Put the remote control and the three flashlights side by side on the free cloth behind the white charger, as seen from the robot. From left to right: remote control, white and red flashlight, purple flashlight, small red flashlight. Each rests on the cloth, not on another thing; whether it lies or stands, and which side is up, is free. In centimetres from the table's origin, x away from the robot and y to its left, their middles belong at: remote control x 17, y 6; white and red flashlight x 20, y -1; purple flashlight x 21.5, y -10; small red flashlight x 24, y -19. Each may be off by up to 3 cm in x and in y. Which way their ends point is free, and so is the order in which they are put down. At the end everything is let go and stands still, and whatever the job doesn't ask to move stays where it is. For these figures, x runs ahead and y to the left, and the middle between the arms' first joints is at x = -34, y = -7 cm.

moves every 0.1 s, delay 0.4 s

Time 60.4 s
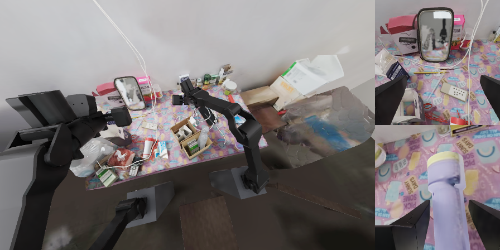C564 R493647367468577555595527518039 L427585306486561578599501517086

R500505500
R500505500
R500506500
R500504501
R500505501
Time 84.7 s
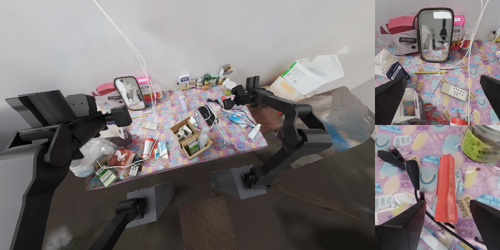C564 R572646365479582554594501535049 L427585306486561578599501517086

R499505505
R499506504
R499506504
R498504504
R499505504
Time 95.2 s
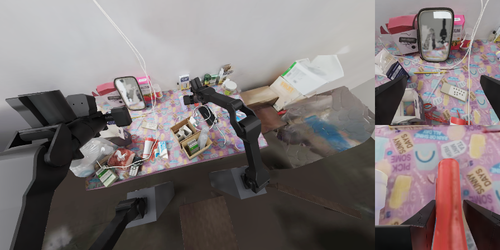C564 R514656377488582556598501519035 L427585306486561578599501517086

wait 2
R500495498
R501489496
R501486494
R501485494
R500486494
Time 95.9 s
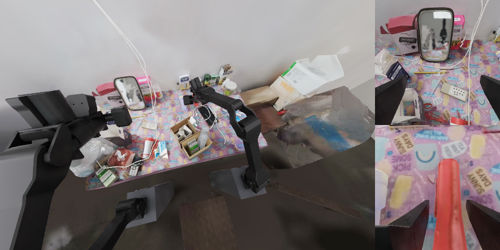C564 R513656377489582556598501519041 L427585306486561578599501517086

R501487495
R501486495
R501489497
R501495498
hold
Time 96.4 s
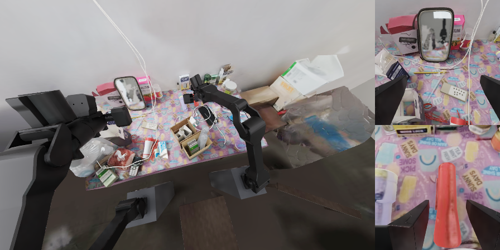C564 R514649374488582555598501519041 L427585306486561578599501517086

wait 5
R503495500
R509486498501500500500
R518471495502500501500
R528457491504500502500
R535447486505499502500
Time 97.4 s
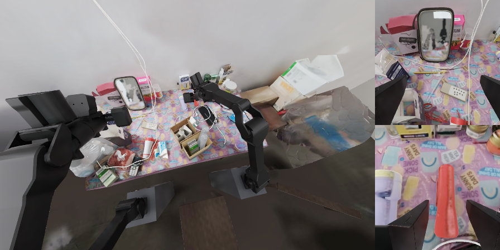C564 R514645373488582555598501519041 L427585306486561578599501517086

R540443479505499502500
R544441472506499502500
R546442465507499502500
R545447460507499501500
R543454456507499501500
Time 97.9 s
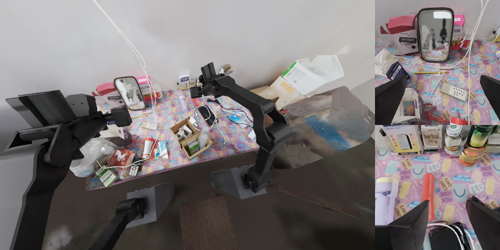C564 R526626369486579560598503519041 L427585306486561578599501517086

R540461455507499500500
R535469455507499500500
R529476459506500500500
R522483465505500500500
R516489473504499499500
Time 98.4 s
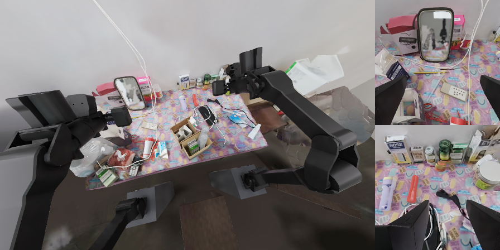C564 R549599350483570569598503520041 L427585306486561578599501517086

R509494484503499499500
R503498494
hold
hold
hold
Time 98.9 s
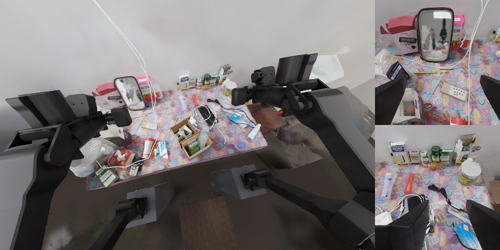C564 R560588333483563575598501522041 L427585306486561578599501517086

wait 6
L500501500
L500502502498502502500
L501505504496504504500
L500507506494507506500
L501510508493509507500
L502513509491511508500
L502515511489513509500
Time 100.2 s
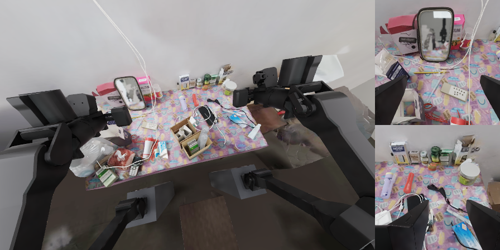C564 R561588332483563576598500522041 L427586306486562577599502516086

L502517511488515510500
L502520512488517510500
L503521513487519510500
L503523513487520510500
L504525512487522510500
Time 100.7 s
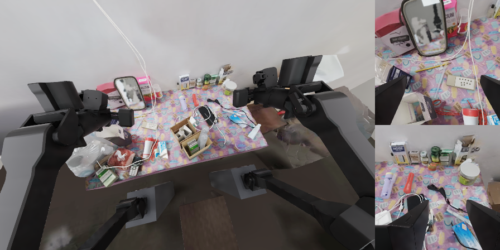C564 R561588332483563576598500522041 L428592311491571569599516496086

L504526512487524509500
L505527511487525509500
L505528510487526508500
L505529510487526506500
L505530509488527505500
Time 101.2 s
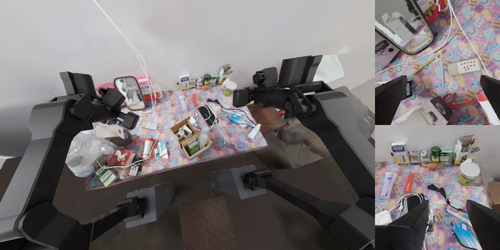C564 R561588332483563576598500522041 L429603317500584554586527457086

L505531507489527504500
L505530506490527502500
L506528505491526501500
L506528504491526500500
L505527503492525499500
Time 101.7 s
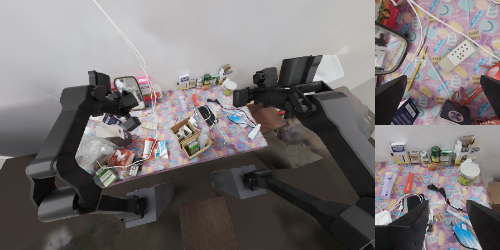C564 R561588332483563576598500522041 L432618321511594532554521419086

L505525502493523498500
L505524500494521497500
L505522500495520497500
L504519500496518496500
L504517499496515496500
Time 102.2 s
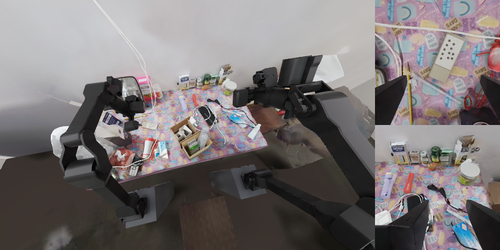C564 R561588332483563576598500522041 L434632323521597510513507401086

L504514499497512497500
L503512499498510498500
L502508499499507498500
L502505500499504498500
L500502500
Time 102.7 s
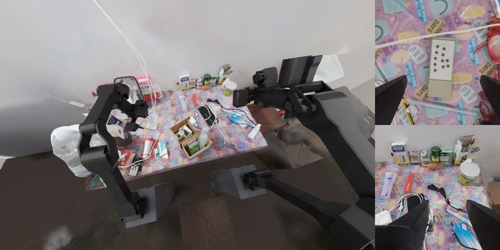C564 R561588332483563576598500522041 L436642322528596495482500402086

hold
hold
hold
hold
L501505500500500500474
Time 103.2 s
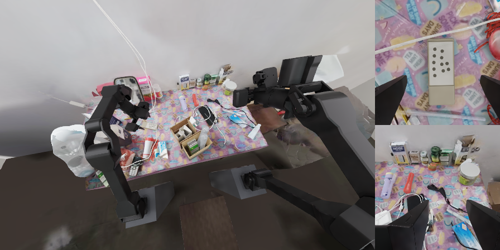C564 R561588332483563576598500522041 L437645322530595491474499403086

L502509500500500500474
L502511499500499500487
L501509501500499500508
L502508501
L502507501
L502506499
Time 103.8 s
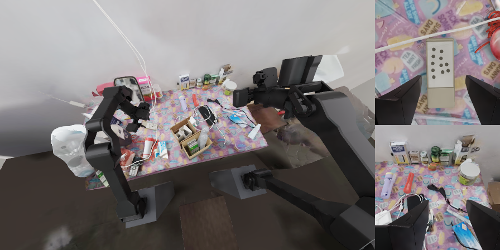C564 R561588332483563576598500522041 L437647322530595491474499403056

L501506499
L501506500
L499506500
L501504500
L502505499
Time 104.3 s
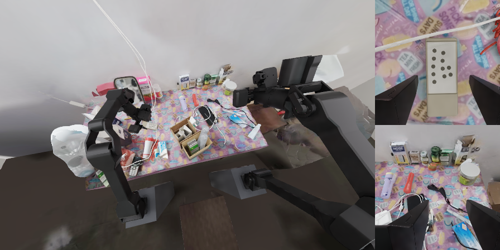C564 R561588332483563576598500522041 L438651322530595491475498403060

L500505500
L501505500
L501504500
L501505499
L500505499
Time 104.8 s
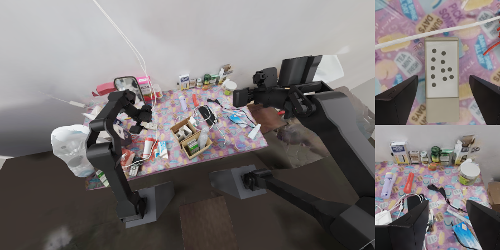C564 R561588332483563576598500522041 L438653322530595491475498403060

L501504500
L501504501
L501503500
L500502499
hold
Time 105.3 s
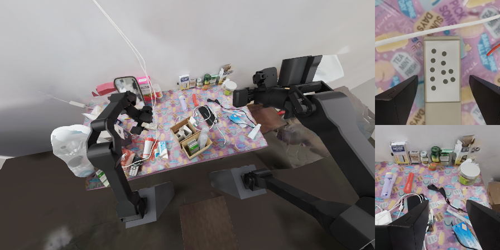C564 R561588332483563576598500522041 L438656322530595491475498403060

hold
hold
hold
L500500501500500500460
L500500500500500500460
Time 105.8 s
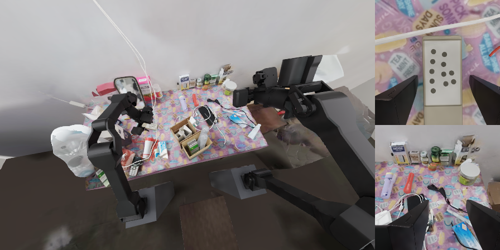C564 R561588332483563576598500522041 L439657322530595491475498403060

L500500500500500500460
L501500500500500500462
L500500501500500501462
L500501500500500500462
L497494498
L494490496
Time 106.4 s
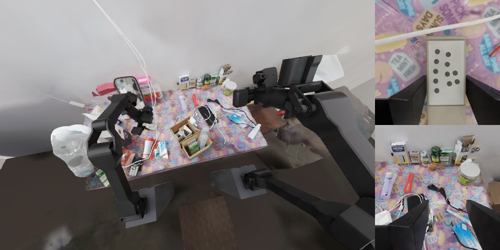C564 R561588332483563576598500522041 L439657322530595491475498403038

L492487497
L493487497
L494488497
L497494498
L499498500
hold
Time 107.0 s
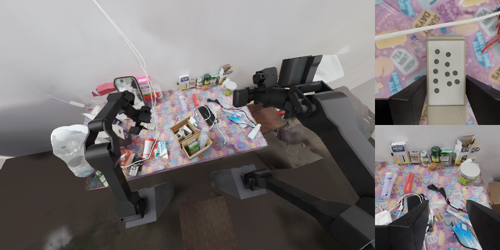C564 R561588332483563576598500522041 L437653321530595491475499403038

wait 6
L501494499500498500490
L503489497500496500490
L504486496500494500490
L503491497499496500490
L504493498499491500490
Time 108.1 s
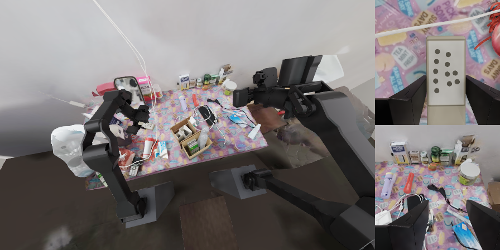C564 R561588332483563576598500522041 L435650320530595491476499403038

L507490499500485499490
L510490500500482499490
L512491502500482499490
L513494503500482500490
L515495504500481500490
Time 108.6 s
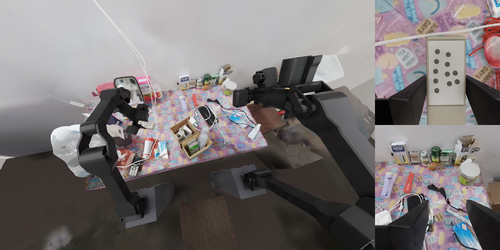C564 R561588332483563576598500522041 L437645319531595494487498401038

L508498502500488500490
L508498503500489500490
L510498505500486499490
L509498504500489499490
L509499503501489500490
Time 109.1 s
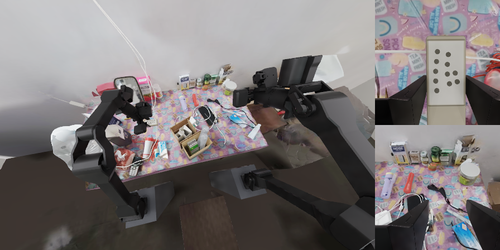C564 R561588332483563576598500522041 L444642321531595504518498402038

L511500503500485500490
L509500503500488500490
L508500504500489500490
L510499505500486500490
L508500503500489499490
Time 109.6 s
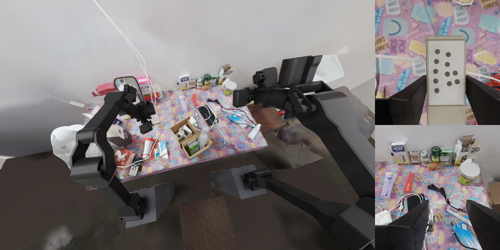C564 R561588332483563576598500522041 L448641323529595510538499407038

L508499503500489500490
L510499504500485500490
L509499504500488499490
L509500504500489499490
L510501505500486500490
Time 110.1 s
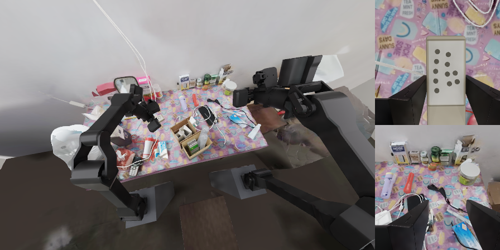C564 R561588332483563576598500522041 L453641325526595516557499418038

L508501504500489500490
L507501505500489500490
L507502508500486500490
L507501506500489499490
L505503507500488499490
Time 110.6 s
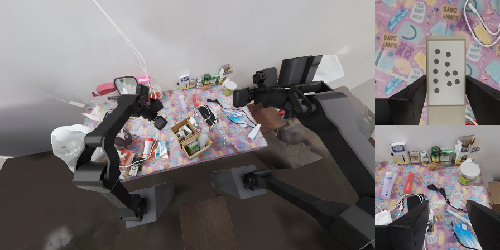C564 R561588332483563576598500522041 L458641327521595522574499433038

L504506510500485500490
L505507512500481500490
L503508512500482500490
L501504508500489500490
L499505508500489500490
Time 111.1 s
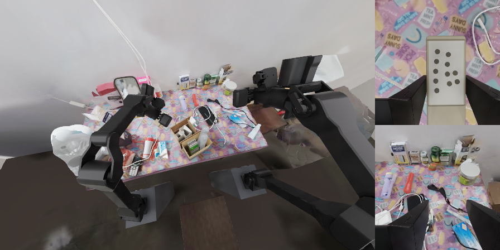C564 R561588332483563576598500522041 L461642331517595526586499449038

L498506510500485500490
L497509512500481499490
L496509511500482499490
L497505508500489500490
L497505506500490500490
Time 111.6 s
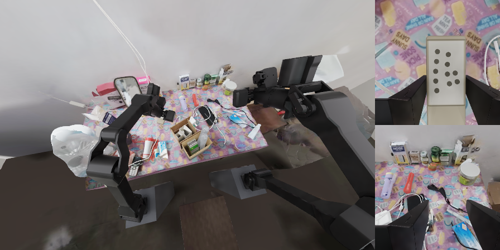C564 R561588332483563576598500522041 L461645336509595529596499473038

L497505507500489500490
L498507507500488500490
L498505506500489500490
L497506505500490500490
L498505506500491500490
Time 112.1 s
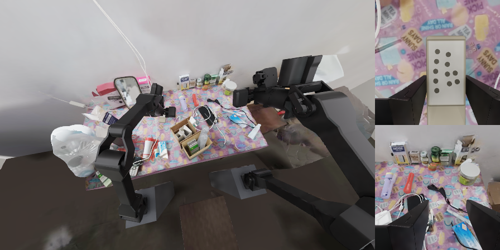C564 R561588332483563576598500522041 L460649341502595531600499497038

L498505505500492500490
L500503503500496500490
L500502502
L499504502
L498504503
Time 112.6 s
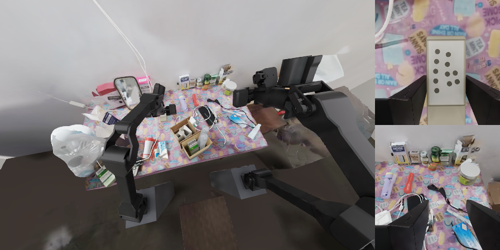C564 R561588332483563576598500522041 L459652344496595530599500515038

L499504503
L499505502
L499504502
L500504503
L500504502
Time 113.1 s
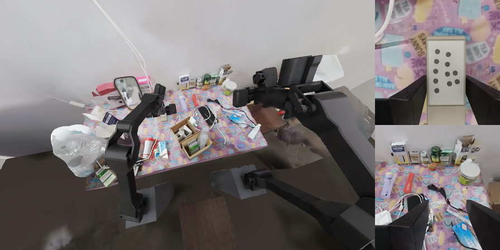C564 R561588332483563576598500522041 L458653345495595530598500518038

L500504502
L499504502
L499504502
L500505502
L500503502
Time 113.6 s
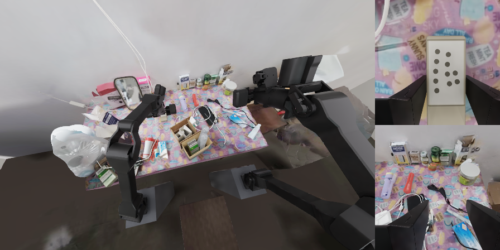C564 R561588332483563576598500522041 L458655346495595530598500518038

hold
hold
hold
hold
hold
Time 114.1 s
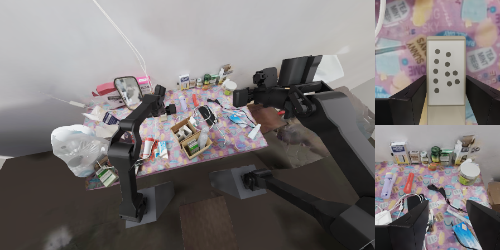C564 R561588332483563576598500522041 L458657347495595530598500518038

hold
hold
L499501499500499500515
L500501499500500500515
L499501499500500500515
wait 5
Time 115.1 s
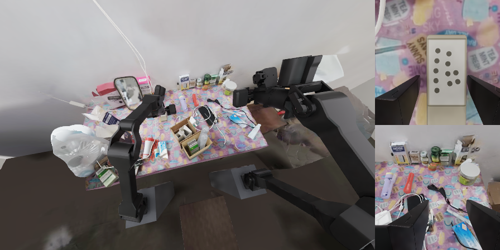C564 R561588332483563576598500522041 L457657347495595530598500518054

L500494500
L501488499
L500484498
L501484497
L500485498
L501485497
L500485497
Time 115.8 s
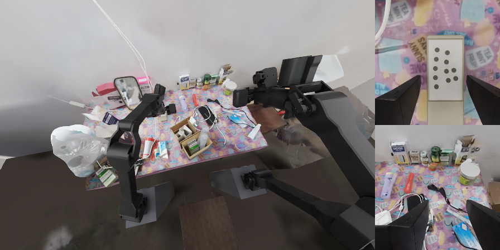C564 R561588332483563576598500522041 L458654346495595530598500518053

L500487498
L500487499
L500487498
L501485497
L501484497
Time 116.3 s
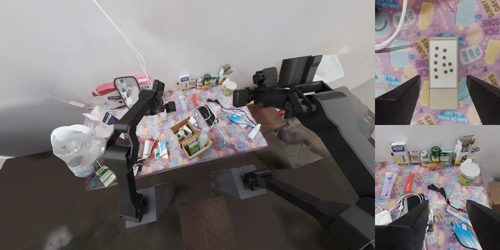C564 R561588332483563576598500522041 L458647345495595530598500517053

L500484498
L501484498
L501485497
L501487498
L500494499
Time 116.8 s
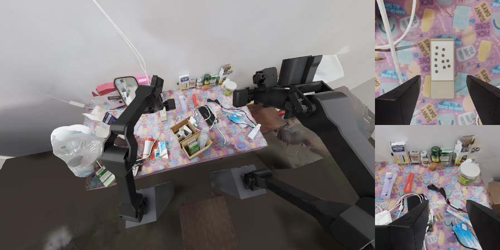C564 R561588332483563576598500522041 L458640344495595530598500517053

L500498500
hold
hold
hold
hold
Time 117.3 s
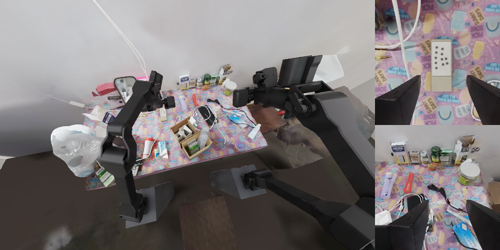C564 R561588332483563576598500522041 L459635344495595530598500517053

L499499499
L496498496
L494495492501501499500
L491493486501502499500
L488492482502503500500
L487493477502503500500
L487494472502504500500
L486494468502504500500
L485497465503505500500
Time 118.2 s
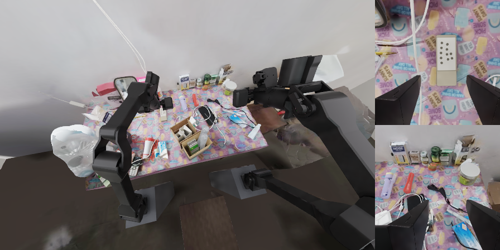C564 R561588332483563576598500522041 L456632339496595531599499516053

L484500461503505500500
L487504459503505500500
L488507458503504500500
L489511457504504500500
L491513458504504501500
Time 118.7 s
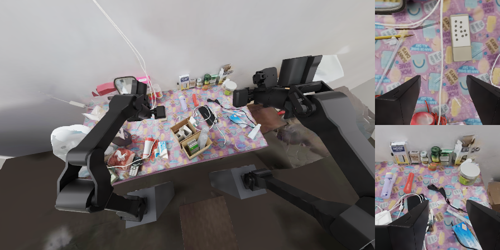C564 R561588332483563576598500522041 L448629324498593536600498509053

L493515460503504501500
L495516464503504501500
L496517468503504501500
L496515472503503501500
L497513477502503500500
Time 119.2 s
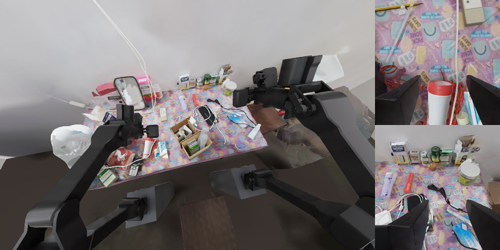C564 R561588332483563576598500522041 L442633303501591541600498502053

L499510484
L500507491501501500500
L500502497
hold
hold
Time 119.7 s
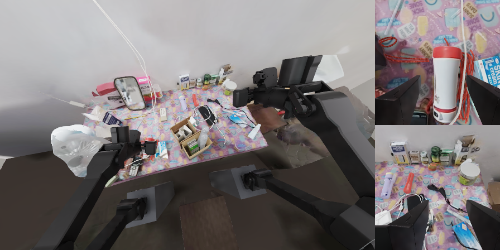C564 R561588332483563576598500522041 L440640288502589545600499496053

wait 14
L501505503500501500500
L501509505
L501511506500502501500
L501509506501502500500
L502509505
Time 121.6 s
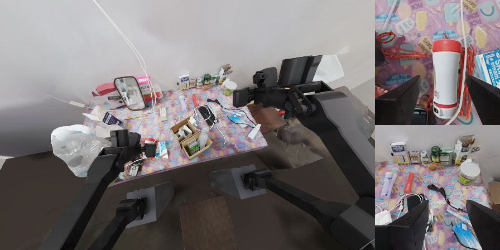C564 R561588332483563576598500522041 L440642287503589546600499496053

L501508504500502500500
L501506503
L501506503
L501507502
L501506502
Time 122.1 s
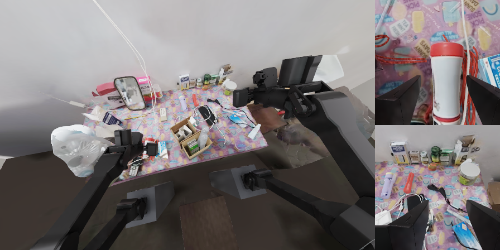C564 R561588332483563576598500522041 L441646290504589546600499493053

L501505502
L501505501
L501505501
L501505501
L501504501
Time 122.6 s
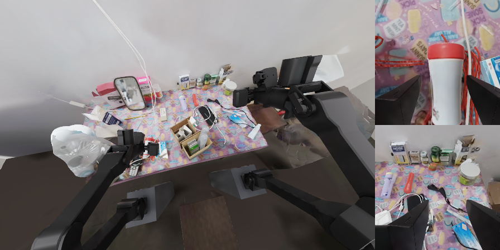C564 R561588332483563576598500522041 L441649291504589546600499492053

L501504501
L501505501
L501505501
L501505501
L500505501
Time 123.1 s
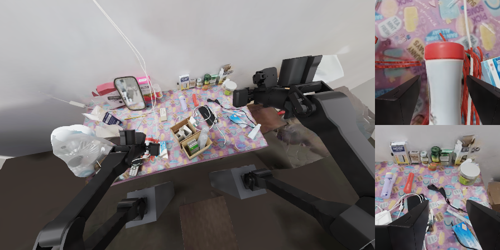C564 R561588332483563576598500522041 L442651291505589546600499491053

L501504501
L501502501
hold
hold
hold
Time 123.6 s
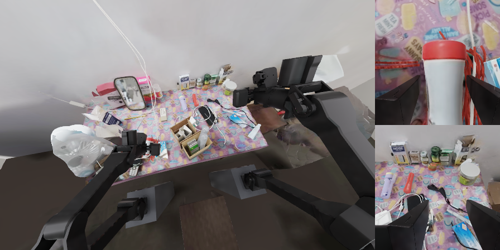C564 R561588332483563576598500522041 L442654292505589546600499492053

hold
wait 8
L500500500500500500460
L500500500500500500460
L500500500500500500460
L500500499500500500460
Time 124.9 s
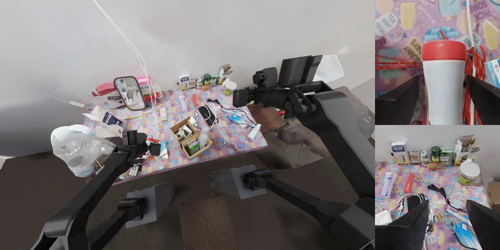C564 R561588332483563576598500522041 L442654292505589546600499492053

L500500499500500500460
hold
L500495504504500500490
L501490508508500499490
L501488509511500499490
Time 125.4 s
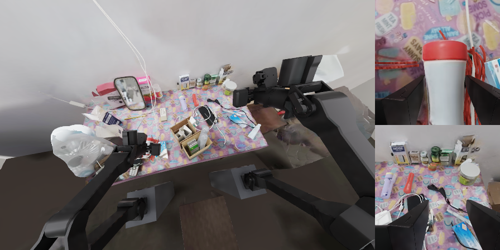C564 R561588332483563576598500522041 L442654292504589546600499492043

L501490508509500499490
L501490506508500499490
L500487506509500499490
L500485506511500499490
L501488505509500500490
L501488504508500500490
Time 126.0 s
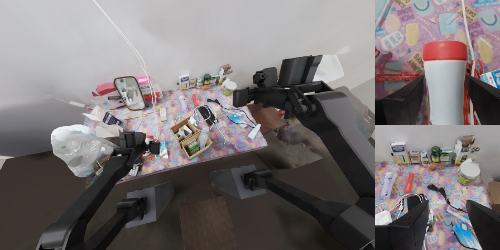C564 R561588332483563576598500522041 L442650295505582557600500492043

L500486503509500499490
L500485503510500499490
L501488503509501499490
L501493502505501500490
L500498500
